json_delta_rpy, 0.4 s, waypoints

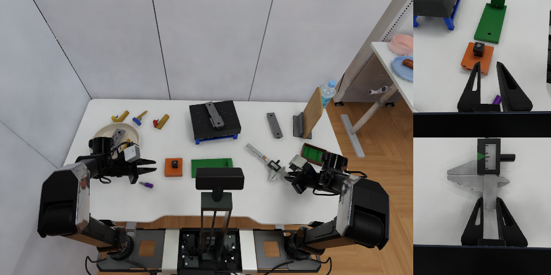R 233 -309 38, 49 43 -76, 72 -69 8, 20. L 235 209 114, 28 -84 -46, -95 -31 -2, 25. Camera -133 22 853, 56 -1 -83, 0 -100 1

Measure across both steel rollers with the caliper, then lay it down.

{"right": {"position": {"x": -8.7, "y": -10.4, "z": -13.1}, "rotation": {"roll": 1.1, "pitch": 4.2, "yaw": -2.2}, "grip": 0.00}, "left": {"position": {"x": -10.1, "y": 11.7, "z": -9.2}, "rotation": {"roll": -0.4, "pitch": 1.0, "yaw": 0.3}, "grip": 0.27}}
